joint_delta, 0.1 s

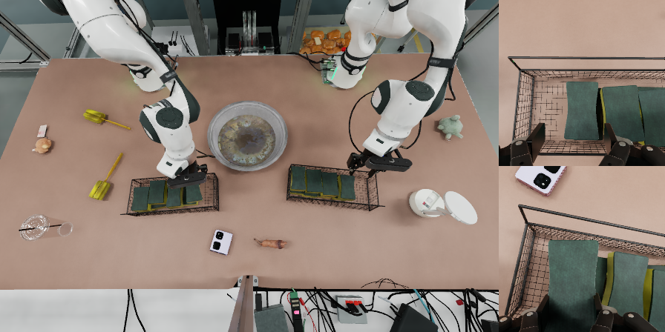R joints 30 26 0 -106 -18 142 28, 611 -215 130, 26 -8 -96, 25 -96 14, 50. L joints -27 7 16 -135 -2 164 -2, 591 438 169, 33 -4 -94, -12 -99 0, 68. Camera 829 25 931, -34 -1 -94, 0 100 -1

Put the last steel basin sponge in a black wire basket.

R552472440433433569659460 L500496500497501503501499
